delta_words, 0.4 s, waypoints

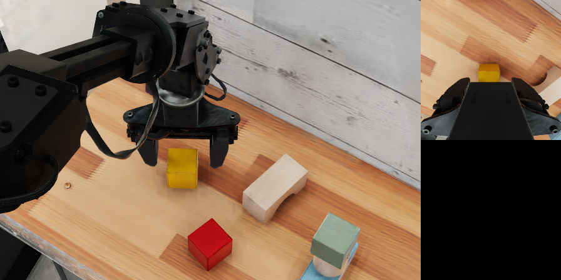R -25 559 358, 0 100 0, 100 0 -3, 53. Camera 609, 0 83 55, 100 0 0

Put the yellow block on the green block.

R left 1 down 27 away 1 tipaway 0 open 1
